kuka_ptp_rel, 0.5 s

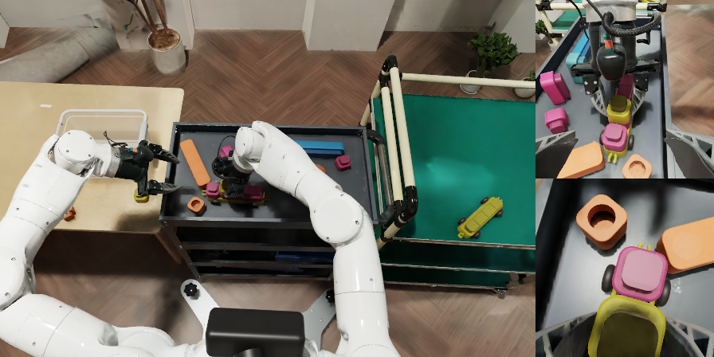R joints 3 -93 -29 -43 55 19 61, 505 112 150, -7 37 -92, 98 22 1, 44. L joints -27 -23 39 -79 -66 0 -68, 466 239 298, 16 -77 -62, -99 -17 -4, 67. Camera 8 -3 1199, 45 0 -89, 4 -100 3

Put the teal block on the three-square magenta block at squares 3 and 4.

R: PTP_REL {A1 0.19, A2 0.00, A3 0.03, A4 0.00, A5 -0.02, A6 0.05, A7 0.12}
R: GRIP(61.5)
L: GRIP(67.5)
